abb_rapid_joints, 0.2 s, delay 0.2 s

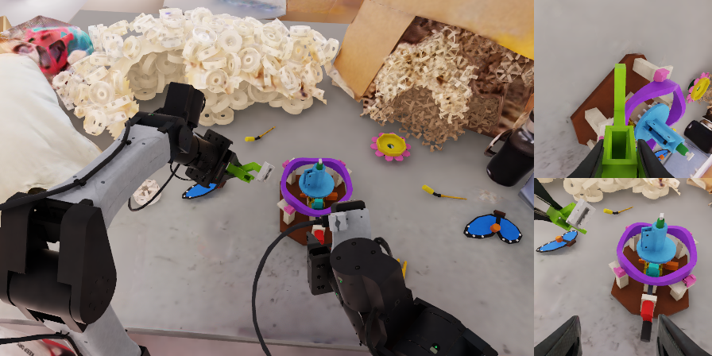R joints 50 44 40 -25 26 16, 234 -67 237, 84 32 -44, 34 -94 -3, 48. L joints -5 98 80 -43 25 -70, 412 123 168, 41 -46 -79, 71 -38 59, 20. Camera -66 -12 752, 62 8 -78, 13 -99 0
T_ROB_R: MoveAbsJ [49.6,43.8,39.9,-25.1,26.1,15.8], vmax, fine, tool0;
T_ROB_R: g_MoveTo 47.9;
T_ROB_L: MoveAbsJ [-5.1,98.0,80.1,-42.6,24.9,-69.6], vmax, fine, tool0;
T_ROB_L: g_MoveTo 20.4;

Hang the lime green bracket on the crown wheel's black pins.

T_ROB_R: MoveAbsJ [59.2,42.5,37.5,-14.1,38.9,28.3], vmax, fine, tool0;
T_ROB_R: g_MoveTo 49.0;
T_ROB_L: MoveAbsJ [-7.7,87.3,70.7,-38.5,39.7,-76.0], vmax, fine, tool0;
T_ROB_L: g_MoveTo 0.0;
